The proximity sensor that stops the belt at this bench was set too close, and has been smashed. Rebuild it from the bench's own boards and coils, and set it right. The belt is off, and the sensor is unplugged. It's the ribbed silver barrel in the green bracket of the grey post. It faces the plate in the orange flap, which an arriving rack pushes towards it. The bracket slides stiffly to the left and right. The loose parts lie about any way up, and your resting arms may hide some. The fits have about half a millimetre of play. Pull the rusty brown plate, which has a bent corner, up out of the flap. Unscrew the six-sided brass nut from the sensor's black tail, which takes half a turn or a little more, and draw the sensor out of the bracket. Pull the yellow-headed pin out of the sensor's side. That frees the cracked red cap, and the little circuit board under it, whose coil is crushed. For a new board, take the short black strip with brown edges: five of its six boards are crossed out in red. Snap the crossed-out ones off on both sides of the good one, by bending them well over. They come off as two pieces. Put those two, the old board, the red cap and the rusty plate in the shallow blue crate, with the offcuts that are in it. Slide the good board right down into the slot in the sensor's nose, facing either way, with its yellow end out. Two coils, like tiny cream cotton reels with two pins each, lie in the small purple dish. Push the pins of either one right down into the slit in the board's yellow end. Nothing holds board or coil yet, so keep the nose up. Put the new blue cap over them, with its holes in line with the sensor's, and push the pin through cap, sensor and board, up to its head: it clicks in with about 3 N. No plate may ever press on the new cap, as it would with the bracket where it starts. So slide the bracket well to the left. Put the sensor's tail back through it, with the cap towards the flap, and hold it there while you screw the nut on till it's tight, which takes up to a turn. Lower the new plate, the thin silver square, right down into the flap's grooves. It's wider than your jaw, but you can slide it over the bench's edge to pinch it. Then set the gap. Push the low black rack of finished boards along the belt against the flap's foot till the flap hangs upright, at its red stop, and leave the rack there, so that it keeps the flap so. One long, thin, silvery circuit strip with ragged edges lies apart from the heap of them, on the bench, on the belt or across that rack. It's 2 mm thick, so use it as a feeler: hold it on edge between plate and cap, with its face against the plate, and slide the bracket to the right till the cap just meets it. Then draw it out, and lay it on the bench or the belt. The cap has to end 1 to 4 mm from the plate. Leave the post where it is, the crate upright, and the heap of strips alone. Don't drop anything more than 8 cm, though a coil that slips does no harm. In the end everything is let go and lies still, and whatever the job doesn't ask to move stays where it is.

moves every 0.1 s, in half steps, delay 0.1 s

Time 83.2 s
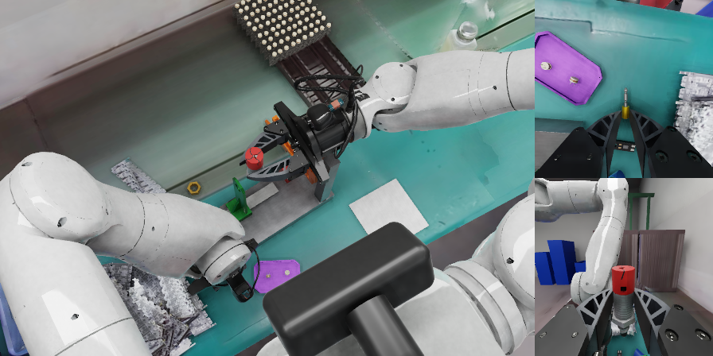C569 R496692328412499453453500588024e611641338 L484766301501600500421501439021e445630292

L496502498
hold
L496500500
L496500500
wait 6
R500500500501508498490 L500482500
R500500500501514498490 L500464500
R504500502498522499490 L503428504500492500520
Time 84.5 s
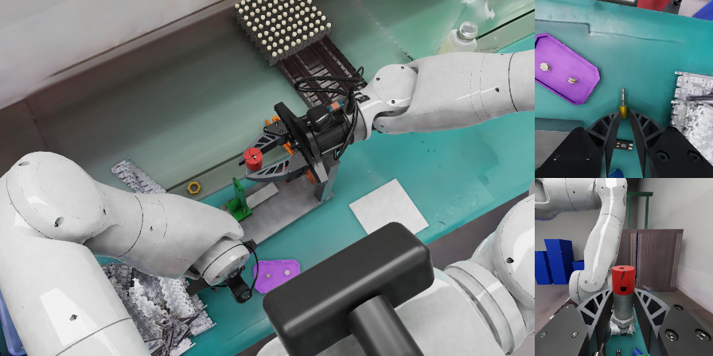C569 R496692328410500457457500590024e613640336 L484763301500600500421500439021e444627290

R503500504499528497490 L502400505499484497520
R503500499499526497490 L500380512501476494511e446420445
R503498499498522499490 L499372513502470492500e438426429
R502500501498514499490 L504370514502468492500
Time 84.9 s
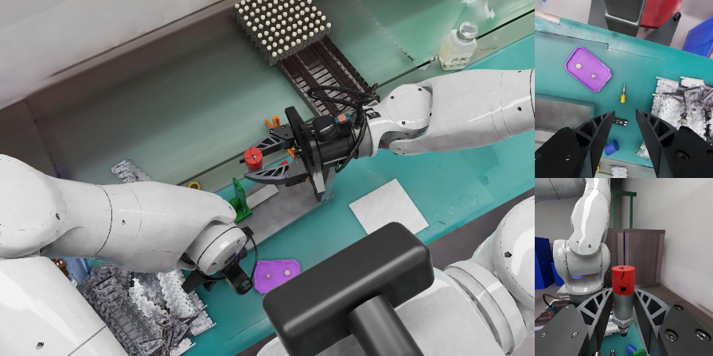C569 R496692329403501474474500597024e618640332 L484742300504600498431501427041e437613282

R503502499498510499490 L504370514502468492500
L501368514504468493500
L499368513504468493500e456458410
L501370514502468492500e460472412
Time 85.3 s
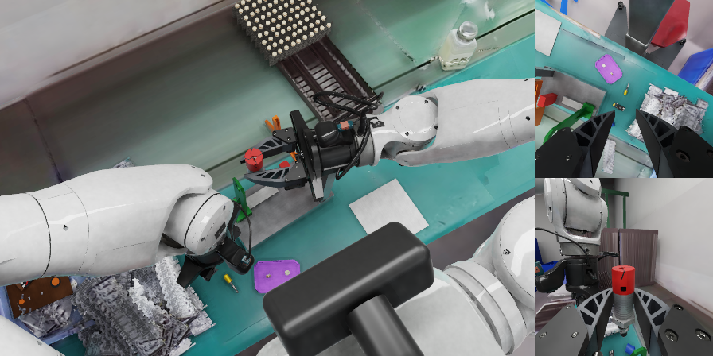C569 R496692328403501478478501597024e620640331 L484716301508600499450503414041e429601266

L505370512500468491500
L504370514502468492500
L502368513504468493500
L504370514504468493500e485490437
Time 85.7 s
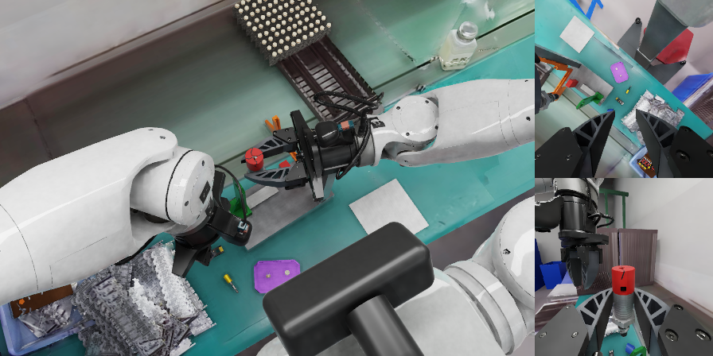C569 R496692328402501478478501598024e620640331 L485691302514599500472504404041e424595252

L504370518504468493500e489496450
L525398550501466489500
L540424584499466490500
L554454601496468491500
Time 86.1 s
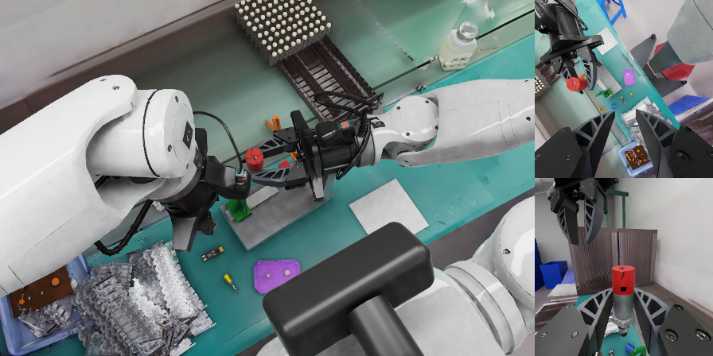C569 R496692329402501478478501598024e620640331 L488670311520598505497505400041e425593249

L557470607495468493500
L544510577493474492500
L533544548495478493500e510532556
L517552519494484494500
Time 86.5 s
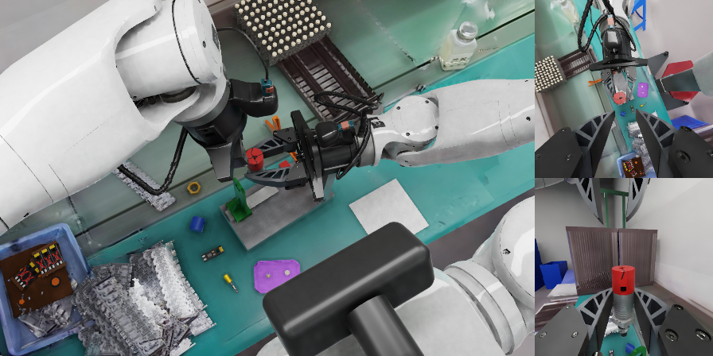C569 R496692329402501478478501598024e620640331 L496670328523597507518503402041e431592262

L513540505496490495500
L506520501497496496500
L506506497e505496503
Le507490499
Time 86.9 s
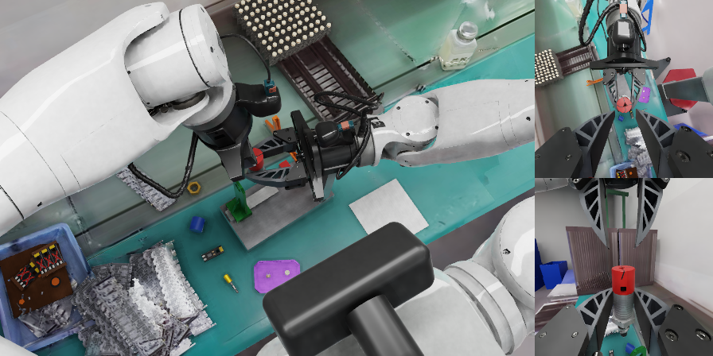C569 R496692329402501478478501598024e620640331 L498675329526596506522500402041e431596266

hold
hold
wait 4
L504516502
L504526505499498497500
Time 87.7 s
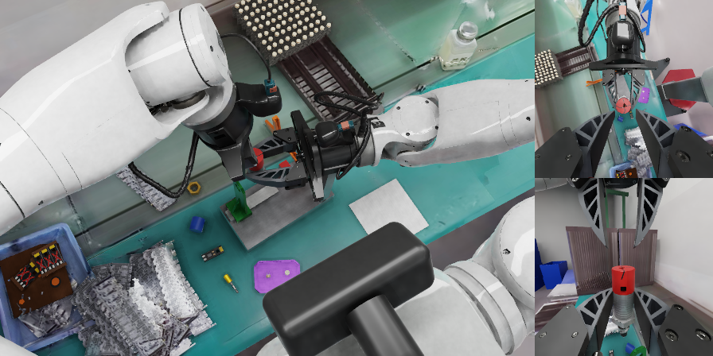C569 R496692329402501478478501598024e620640331 L498675330525596507522501402041e431595266

L506532501
L503518499e509492505
L504516497e512486502
L502512501
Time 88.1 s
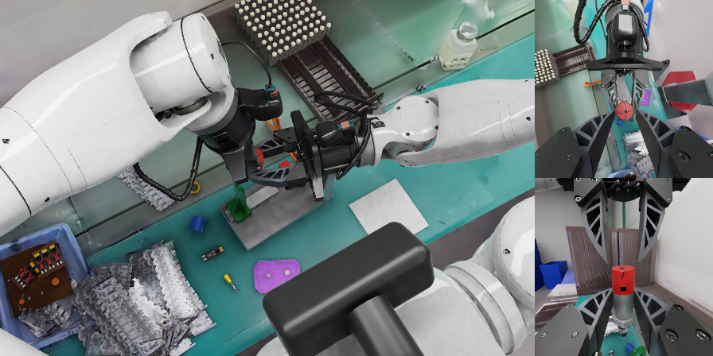C569 R496692329402501478478501598024e620640331 L499680330527596506523500403041e432596268

L504514497
L504514497
L504514497
L505514498e511488504
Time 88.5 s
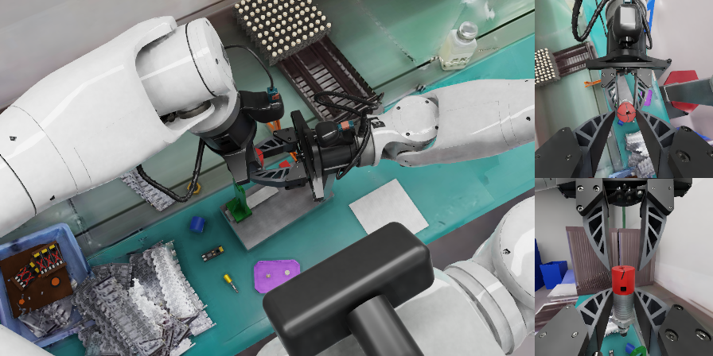C569 R496692329402501478478501598024e620640331 L500682330527596506523500403041e433596268

L505514498e514486503
L498508499
L499504497500500500469
L501502498500500500469
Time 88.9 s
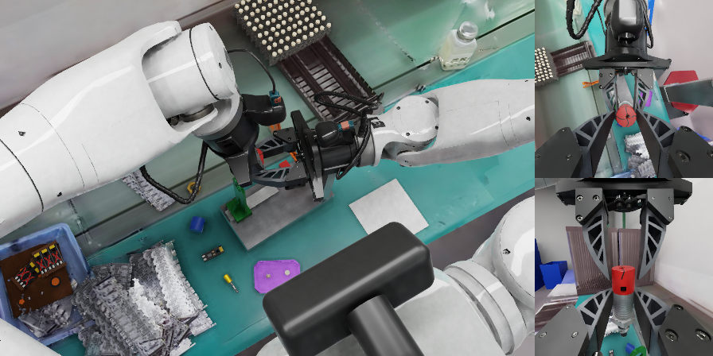C569 R496692329402501478478501598024e620640331 L500684330527596506523500403029e434594269

L500500500500500500481
L500500500500500500485
L500500500500500500485
L500500500500500500485
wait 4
L500484500
L498466499
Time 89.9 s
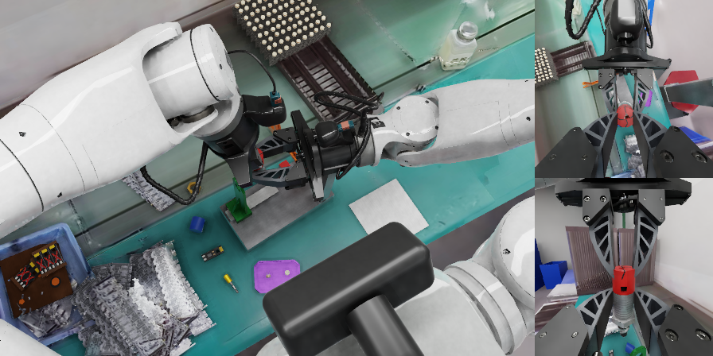C569 R496692328402501478478501598024e620640331 L500683330527596506522499403025e434594268

L499454502
L499454502
L499472502
L499488502
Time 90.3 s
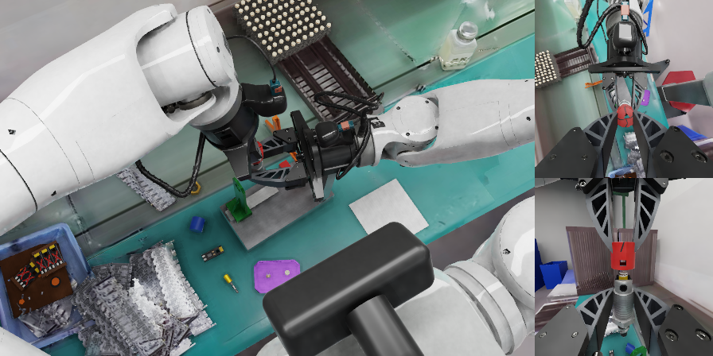C569 R496692328402501478478501598024e620640331 L500676330526596506522500403025e435591266

hold
hold
L475488491500502500490
L452480483
L412468474501504503490
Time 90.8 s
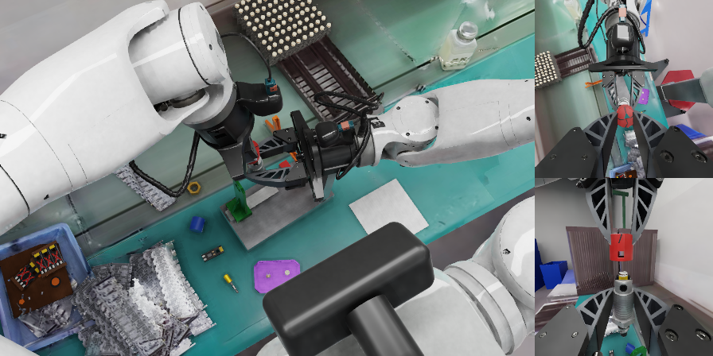C569 R496692328402501478478501598024e620640331 L496674328527596505521500402025e433590262

L387460465500508504490
L372468464503506504490
L371484461503504504490e448528416
L372510459501504503490e447544425
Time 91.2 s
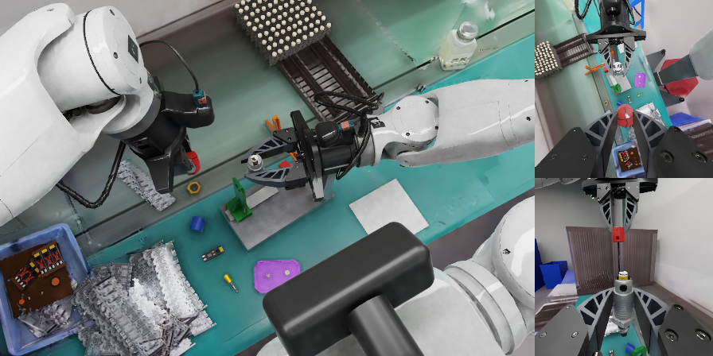C569 R496692328402501478478501598024e620640331 L471668320523597504515500401025e425591247

L378530460502506501490
L378544456499506502490
L380544457499506502490
L379546458499504502490
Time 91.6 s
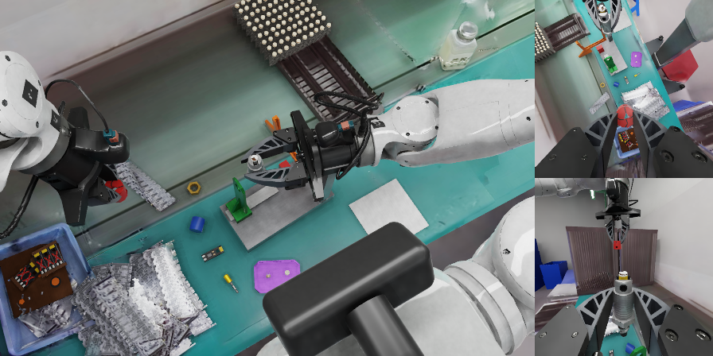C569 R496692328402501478478501598024e620640331 L447675312522598503508501400025e418599234

L379546458499504502490
L387562461499506502490
L395578463499506502490
L417600468499506502490
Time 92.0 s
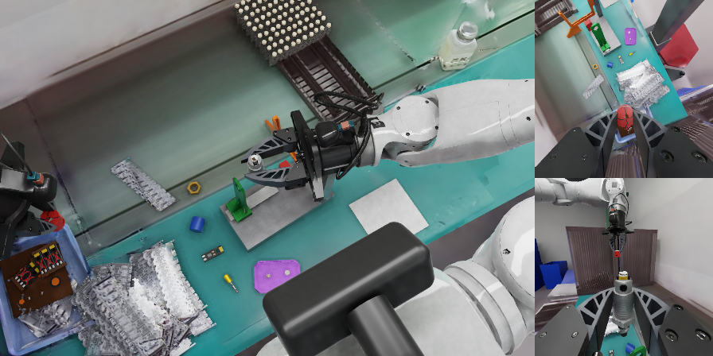C569 R496692328402501478478501598024e620640331 L423687305519598502502501400025e414607227

L433616472498504504490
L448626474496506503490
L453630474496508500490
L455632473495508502490
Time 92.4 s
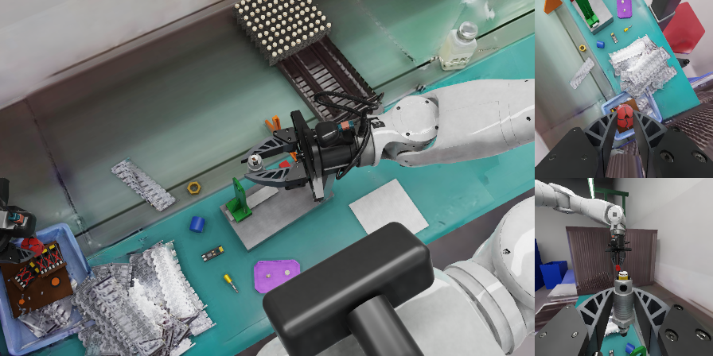C569 R496692328402501478478501598024e620640331 L411710302518598502497502400025e412615229

L455634473495506504490e488556530
L457634474496508503490e491562534
L460636473496508500490
L458634472495508502490
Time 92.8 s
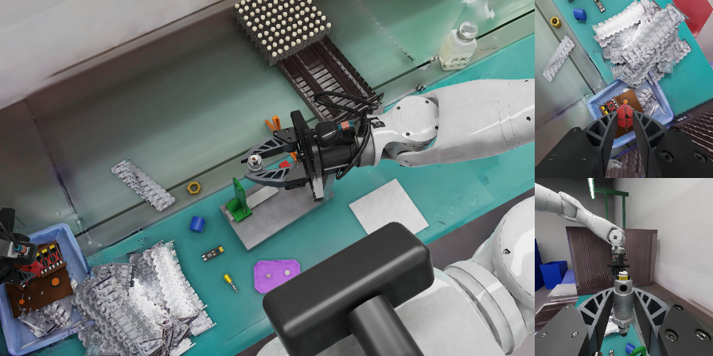C569 R496692328402501478478501598024e620640331 L401736298515599501491502400025e410625236

L458634472496508503490
L474608477495504502490e505566537
L492582482495502502490e506556526
L506542494498502499514
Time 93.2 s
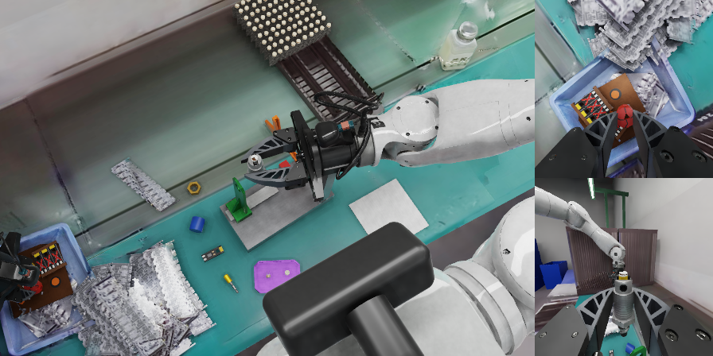C569 R496692328402501478478501598024e620640331 L394756296513599499489501401025e411634244

L506516494498502499514
L502502501500500500511
hold
hold
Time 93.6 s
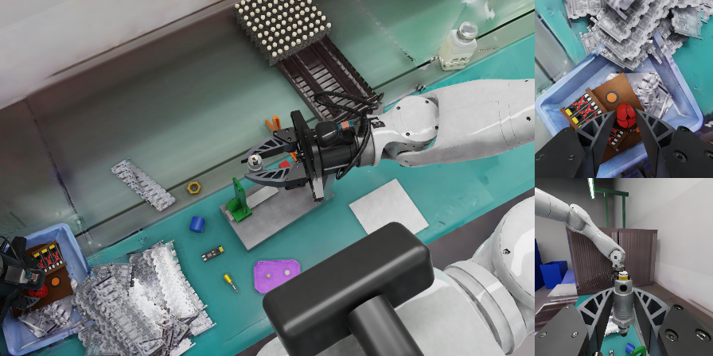C569 R496692328402501478478501598024e620640331 L395758295514599498488500401038e411637245

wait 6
L500480500
L500460500
L517432523501498498492
L539414542501494498492
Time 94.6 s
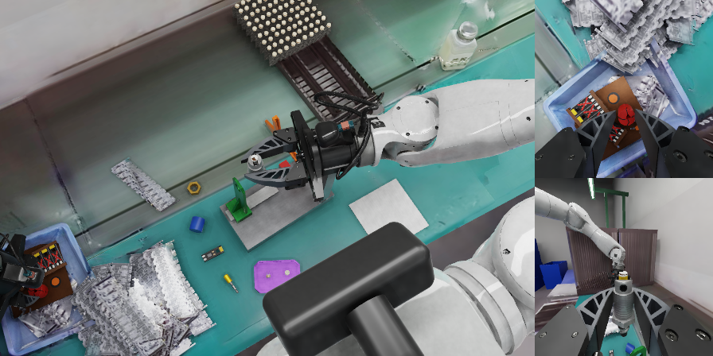C569 R496692328402501478478501598024e620640331 L397752295514599497488498401035e411633243

L563408569502492496494
L574412577503490495500
L583414582503492495500e504484514
L585416579503494495500e505490516
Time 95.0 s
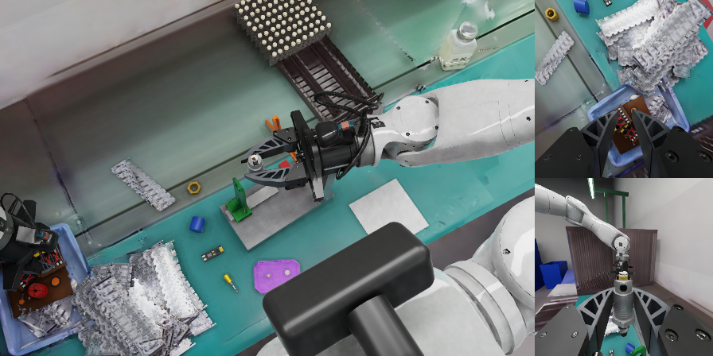C569 R496692328402501478478501598024e620640331 L409737307517599498495499400030e411627244

L592418574503492490500
L593418567502492488500
L594416561503492486500
L597416551503492486500
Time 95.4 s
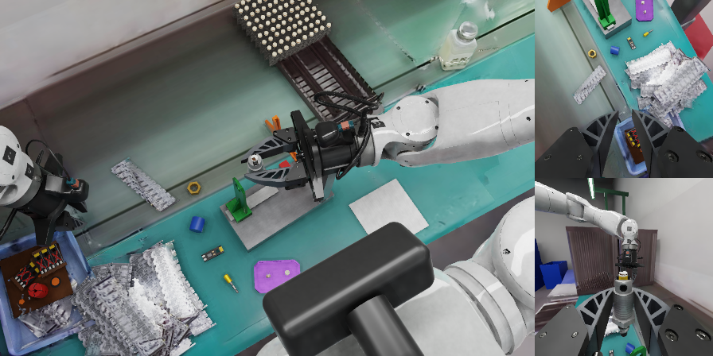C569 R496692328402501478478501598024e620640331 L430718323525597501503500400030e412624248

L602418538504492484500e503492506
L607418529503492481500e501496503
L612422516503490479500
L613424510503492479500
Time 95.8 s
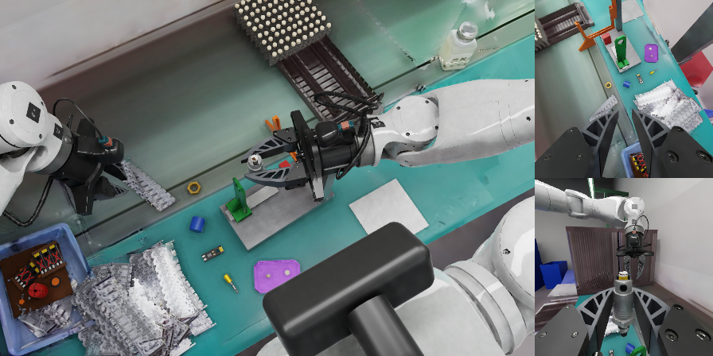C569 R496692328402501478478501598024e620640331 L449704328536593505510501401030e413622250

L613422505504492477500
L614422501505492475500
L614424497506492473500e495516493
L613424494504492472500e496522495
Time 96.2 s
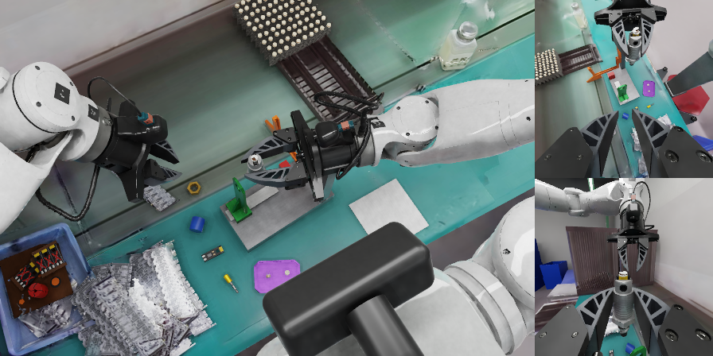C569 R496692328402501478478501598024e620640331 L476686330552585511518501402030e413621250

L596440491502494476500
L576454494502496483500
L552468497502496488500
L537478495500498491500
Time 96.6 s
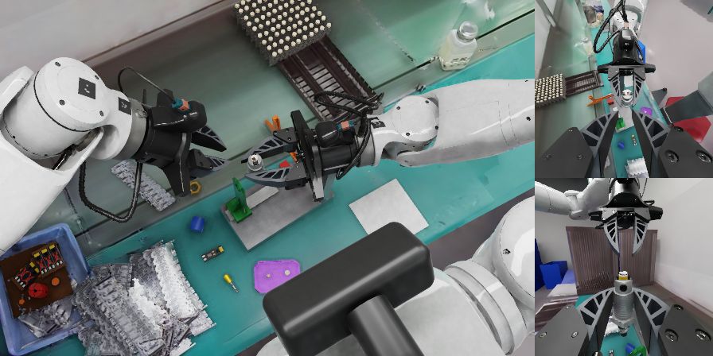C569 R496692328402501478478501598024e620640331 L492676329563576514522500402030e413623249

L517490498
L505496498
hold
hold
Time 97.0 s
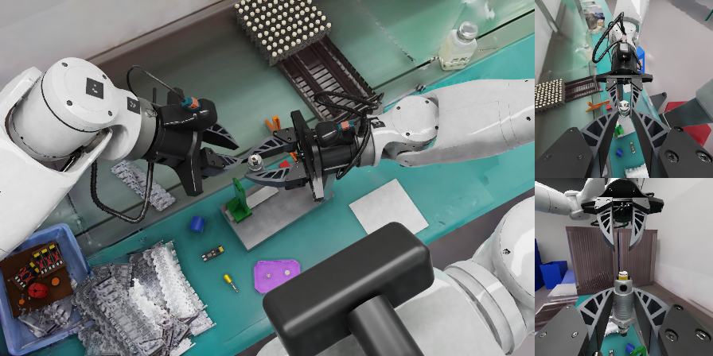C569 R496692328402501478478501598024e620640331 L494675328564575514522499403030e413624250

L510512503
L517524507
L519528503
L515524502
L513518501501500498500
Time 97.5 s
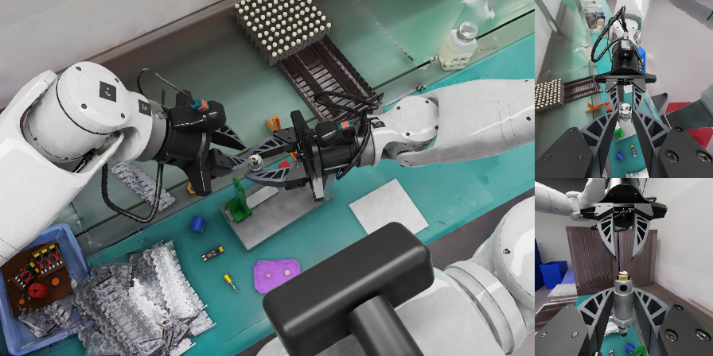C569 R496692328402501478478501598024e620640331 L497679330564575515523500403030e413625252

L512516500
L509514500
L507512499
L507510499
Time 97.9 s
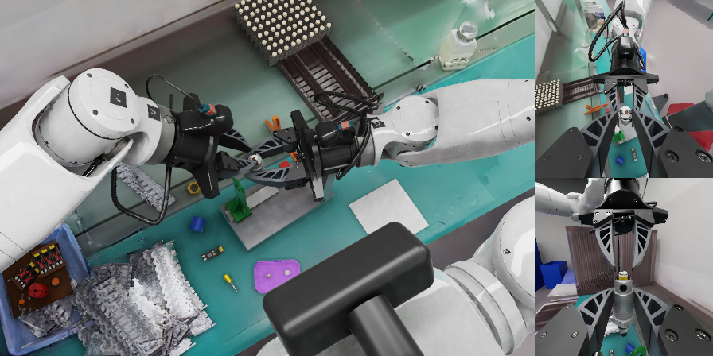C569 R496692328402501478478501598024e620640331 L499681330565575515523500403030e414627253

L509510500
L509512500
L504508500500502500470
L501504498500502500470
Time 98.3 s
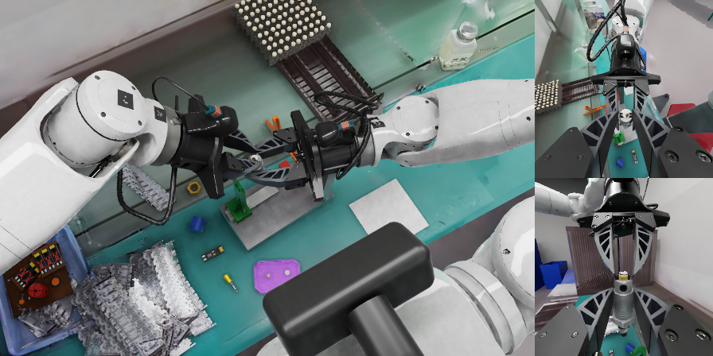C569 R496692328402501478478501598024e620640331 L501683330565575515523500403016e414627254

L498502499499500502484
L498502499499500502486
L498502499500500500486
L498502499500500500486
